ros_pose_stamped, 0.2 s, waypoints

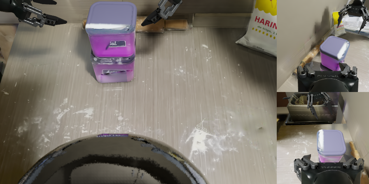R 628 -2 260, 4 70 -71, 100 -5 1, 95. L 635 205 251, 37 -72 -58, -88 -47 1, 77. Camera -24 -19 845, 58 3 -82, 2 -100 -2
right_pose: {position: {x: 0.6275, y: -0.0018, z: 0.2604}, orientation: {x: -0.669, y: -0.640, z: -0.275, w: 0.259}}
right_gripper: {position: 0.0954}
left_pose: {position: {x: 0.6348, y: 0.2049, z: 0.2507}, orientation: {x: 0.762, y: -0.457, z: 0.389, w: 0.242}}
left_gripper: {position: 0.0775}

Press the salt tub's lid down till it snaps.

right_pose: {position: {x: 0.6261, y: -0.0075, z: 0.2647}, orientation: {x: -0.668, y: -0.641, z: -0.276, w: 0.258}}
right_gripper: {position: 0.1018}
left_pose: {position: {x: 0.6329, y: 0.2083, z: 0.2505}, orientation: {x: 0.762, y: -0.457, z: 0.389, w: 0.242}}
left_gripper: {position: 0.1018}
